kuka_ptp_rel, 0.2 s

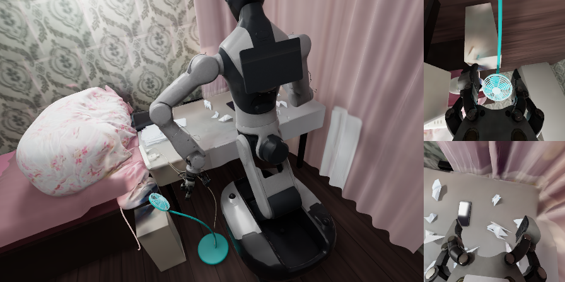R joints -89 -79 93 -127 -78 -2 65, 454 -249 234, 80 10 -59, 14 -99 2, 121. L joints 87 -28 6 -87 92 3 -51, -116 508 -94, -11 47 -88, -99 4 15, 67. Camera -968 505 915, 76 -18 -62, -34 -93 -14

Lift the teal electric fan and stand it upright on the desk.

L: PTP_REL {A1 0.14, A2 -2.51, A3 -0.58, A4 3.13, A5 -1.34, A6 -1.23, A7 -0.77}
L: GRIP(69.5)
